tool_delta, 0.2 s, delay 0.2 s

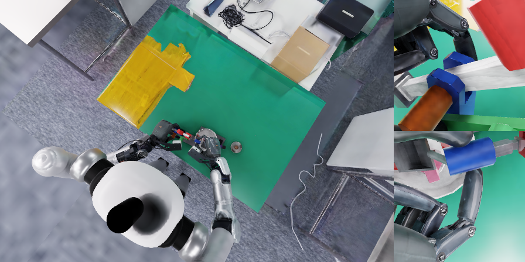R 10 977 71, -65 70 29, 34 -8 94, 17, tips 69 131 57, 54 125 141, 33 96 74, 11 104 76, -12 113 68. L -104 1004 126, 58 81 4, -49 39 -78, 32, tips 48 -126 90, 3 -137 149, -10 -96 73, -31 -98 75, -50 -97 68. Camera 1117, 1 99 13, 100 -1 0

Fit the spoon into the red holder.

R502500504500499500490t500500500i500500500 L498502501499500500485t500500500i500500500m500500500
